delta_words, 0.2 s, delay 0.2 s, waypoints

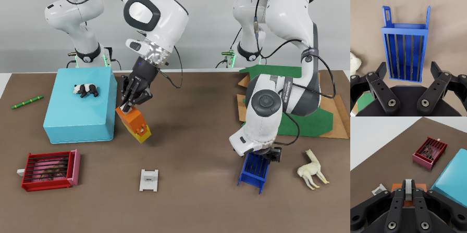R -147 650 509, -50 67 -56, -69 9 72, 13. L 297 816 416, 20 98 6, -91 17 38, 87. Camera 889, 2 81 59, 100 -2 0

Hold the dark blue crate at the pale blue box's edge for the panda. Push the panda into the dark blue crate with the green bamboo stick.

R left 25 down 21 near 54 tipnear 2 ccw 9 tipleft 3 close 13 L left 4 up 3 near 19 tipnear 2 cw 2 tipright 2 open 1
